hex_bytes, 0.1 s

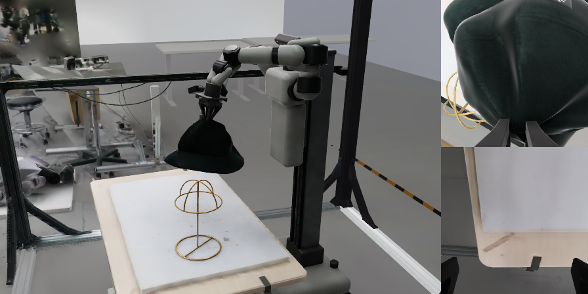R -69 698 1978, -2 100 -1, -94 -2 -34, 89. L -47 470 1566, -18 98 -6, 71 18 68, 10. Camera 891, 0 34 94, 100 0 0

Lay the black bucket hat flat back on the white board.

8008008008008008000268828A48687FA816863FFF
